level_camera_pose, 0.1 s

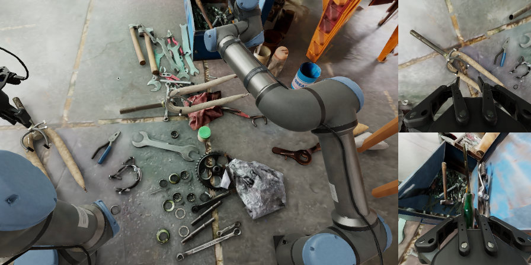R 212 670 989, 9 69 72, 89 -38 26, 28. L -586 700 401, 0 100 -1, 97 -1 -23, 48. Camera 880, 3 88 47, 100 -4 0
R553667497509569572589462526028 L354675350500600499597499477048

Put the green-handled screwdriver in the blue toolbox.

R542661506509556582597476505000
